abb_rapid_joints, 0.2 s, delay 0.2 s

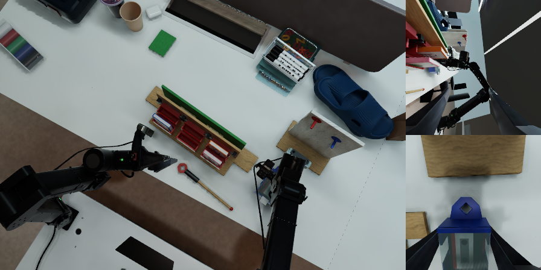R joints 9 114 86 -46 5 17, 435 -248 41, 26 -4 -97, -15 -99 0, 74. L joints -21 91 22 84 40 -98, 306 65 208, 47 -86 20, -10 17 98, 72. Camera 248 -73 1126, 17 10 -98, 48 -87 0
T_ROB_R: MoveAbsJ [8.9,113.9,86.5,-46.3,5.2,17.0], vmax, fine, tool0;
T_ROB_R: g_MoveTo 73.8;
T_ROB_L: MoveAbsJ [-21.4,91.0,22.5,84.4,40.1,-97.8], vmax, fine, tool0;
T_ROB_L: g_MoveTo 71.7;

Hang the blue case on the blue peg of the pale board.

T_ROB_R: MoveAbsJ [9.0,113.2,86.6,-46.8,5.3,17.6], vmax, fine, tool0;
T_ROB_R: g_MoveTo 61.2;
T_ROB_L: g_MoveTo 72.6;
